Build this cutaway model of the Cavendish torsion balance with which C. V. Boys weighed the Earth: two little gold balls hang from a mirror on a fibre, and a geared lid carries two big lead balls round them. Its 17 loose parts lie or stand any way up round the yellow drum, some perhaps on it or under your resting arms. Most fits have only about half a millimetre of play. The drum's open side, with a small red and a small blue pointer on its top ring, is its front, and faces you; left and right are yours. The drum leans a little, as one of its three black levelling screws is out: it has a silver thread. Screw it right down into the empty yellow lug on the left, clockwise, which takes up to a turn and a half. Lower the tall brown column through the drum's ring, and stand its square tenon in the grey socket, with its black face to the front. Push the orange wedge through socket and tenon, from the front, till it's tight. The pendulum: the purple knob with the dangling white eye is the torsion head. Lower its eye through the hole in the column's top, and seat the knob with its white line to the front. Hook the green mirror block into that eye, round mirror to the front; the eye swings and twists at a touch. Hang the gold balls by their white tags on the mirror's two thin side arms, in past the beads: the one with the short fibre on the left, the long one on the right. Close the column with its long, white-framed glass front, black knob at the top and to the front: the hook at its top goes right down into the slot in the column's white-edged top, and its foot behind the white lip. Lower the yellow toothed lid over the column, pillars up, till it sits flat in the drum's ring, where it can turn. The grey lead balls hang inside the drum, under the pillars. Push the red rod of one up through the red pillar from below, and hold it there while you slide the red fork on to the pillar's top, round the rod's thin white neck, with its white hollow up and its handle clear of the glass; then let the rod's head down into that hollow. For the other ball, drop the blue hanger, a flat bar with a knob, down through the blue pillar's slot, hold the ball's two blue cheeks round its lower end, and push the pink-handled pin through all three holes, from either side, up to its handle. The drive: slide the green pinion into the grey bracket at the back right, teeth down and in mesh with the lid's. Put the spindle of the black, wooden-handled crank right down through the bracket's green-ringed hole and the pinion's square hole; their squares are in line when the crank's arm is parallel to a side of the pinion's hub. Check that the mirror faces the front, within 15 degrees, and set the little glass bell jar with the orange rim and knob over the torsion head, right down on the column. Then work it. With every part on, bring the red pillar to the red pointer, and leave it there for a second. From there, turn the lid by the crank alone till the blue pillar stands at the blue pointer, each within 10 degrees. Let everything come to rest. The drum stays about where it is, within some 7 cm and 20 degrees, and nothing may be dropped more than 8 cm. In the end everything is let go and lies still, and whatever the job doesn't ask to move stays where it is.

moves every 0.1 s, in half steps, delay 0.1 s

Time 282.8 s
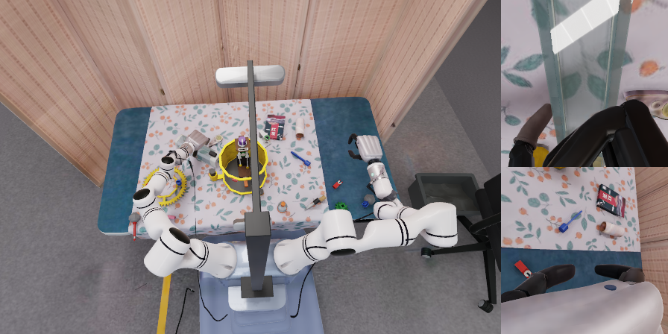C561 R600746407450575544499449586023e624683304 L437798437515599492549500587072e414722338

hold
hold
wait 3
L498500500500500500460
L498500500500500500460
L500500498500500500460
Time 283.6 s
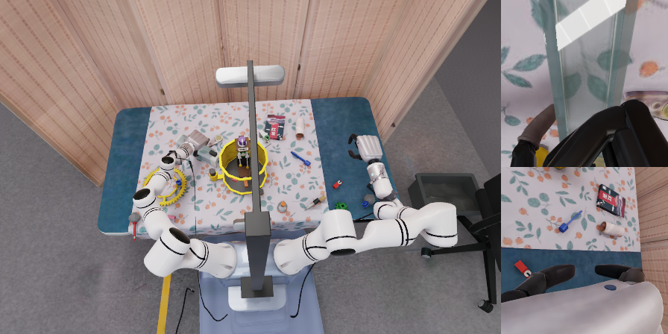C561 R600746407450575544499449586023e624683304 L437798437515599492549500587062e414722338

L500500498500500500460
L498500500500500500460
L496500502
hold
hold
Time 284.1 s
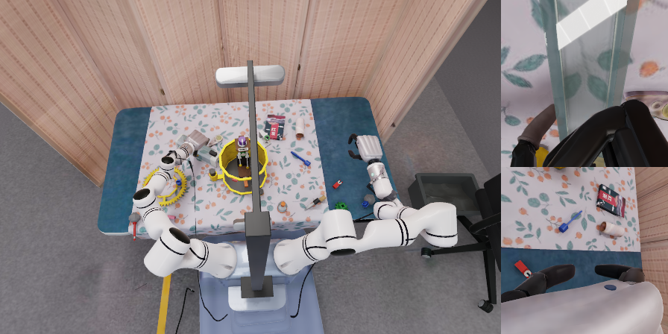C561 R600746407450575544499449586023e624683305 L437798437515599492549500587062e413721338

hold
R488480521500498498509 L500486498500500500506
R476460540500496496509 L500470498
R465448549502494496506 L490464503
R477468530 L485476505
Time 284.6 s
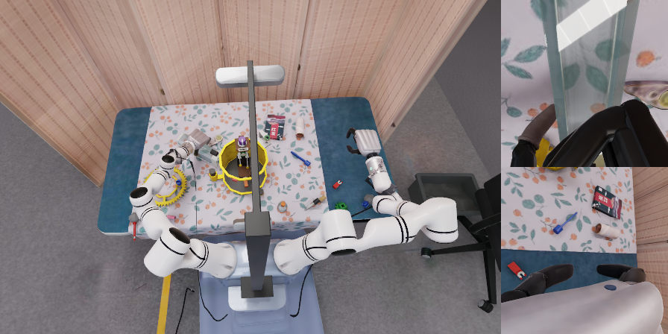C561 R597740413451576543497449586028e623680308 L438794437516598491550500587062e410716338

R458462536500496500500 L494452499508494503500
R436450552496496502500 L503420494512490505500
R421448548497494506500 L490416495513486507500
R428466531495496506500 L484424498515484510500
R437478524495496506500 L492432495513486507500
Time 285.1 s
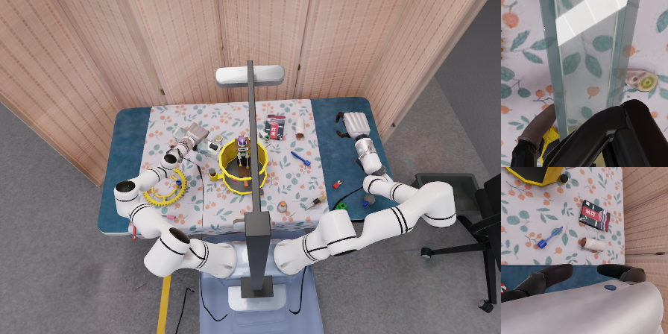C561 R583730423449576540496452587029e621674316 L439777435513599501543494590062e403704337

R454482517498496504500 L494452497510490505500
R461490510498498504500 L492460499508490503500
R461492506495498506500 L494462497508490503500
R463494504495498506500 L496462500508492503500
R472496503 L494470499506492505500
